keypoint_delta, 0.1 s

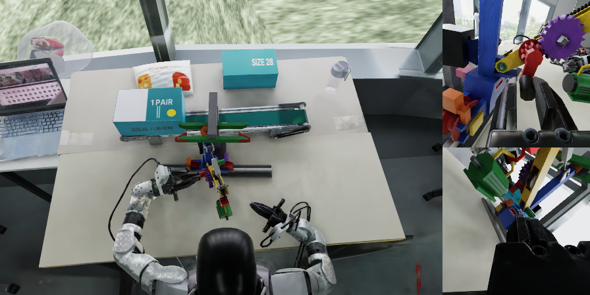R 87 972 281, -87 -20 45, 42 -76 49, 0. L -102 941 360, 96 1 29, 29 -18 -94, 15. Camera 1063, -1 90 45, 100 2 0

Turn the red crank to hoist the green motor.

R500500500500500500500500500 L498499506496503517504498488
